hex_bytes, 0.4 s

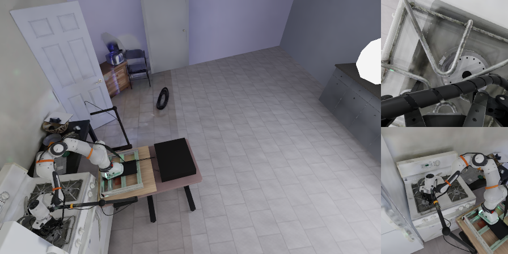R -1081 1732 567, 11 98 -19, -87 1 -49, 70. Camera 1767, 0 70 71, 100 0 0

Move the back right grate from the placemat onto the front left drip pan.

7F77FD7FD80080080060C
